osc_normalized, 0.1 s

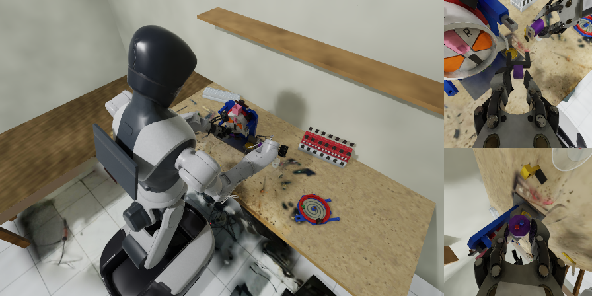R 542 -203 133, 57 41 -71, -69 -22 -69, 43. L 433 -19 187, 64 -56 -53, -61 -79 10, 20. Camera -269 -590 1164, 47 43 -77, 67 -74 0

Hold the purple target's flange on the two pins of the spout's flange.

[0.008, 0.036, 0.000, 0.024, 0.002, 0.006, 1.00, 0.000, 0.000, 0.000, 0.000, 0.000, 0.000, 1.00]
